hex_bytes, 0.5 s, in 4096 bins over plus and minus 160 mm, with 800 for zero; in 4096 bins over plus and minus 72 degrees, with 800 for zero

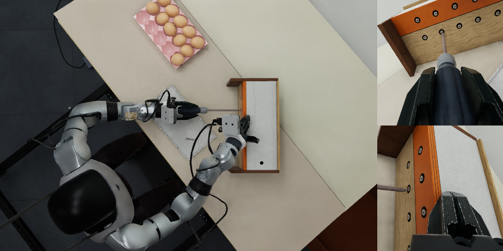R 183 1091 63, 46 50 73, 82 -56 -13, 0. L 21 1153 92, 100 4 0, -2 32 -95, 26. Camera 1221, 0 100 4, 100 0 0

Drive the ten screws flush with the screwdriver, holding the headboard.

803800800800800800FFF8549037BE7D480B70FFFF
